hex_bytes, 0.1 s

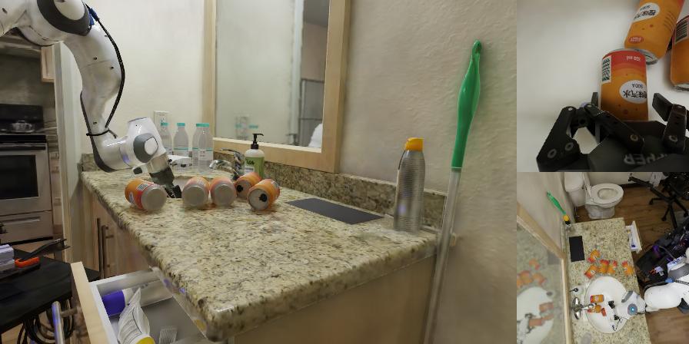R -290 309 1128, 29 92 26, 68 -1 -73, 78. Camera 211, 0 15 99, 100 -3 0

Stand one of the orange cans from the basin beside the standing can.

8097FE7FE8008088068EB
